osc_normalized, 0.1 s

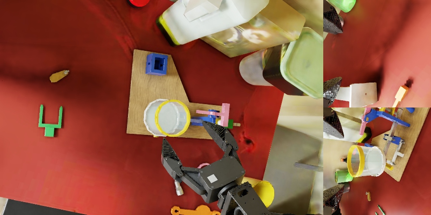R 426 29 194, 57 43 -70, -61 79 -1, 92. L 466 498 80, 49 10 -86, -53 82 -21, 88. Camera 366 336 868, 12 -35 -93, 28 -89 37

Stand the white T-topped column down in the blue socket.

[0.000, 0.000, 0.000, 0.000, 0.000, 0.000, -1.00, -0.080, 0.096, 0.006, 0.028, 0.089, 0.089, -0.92]
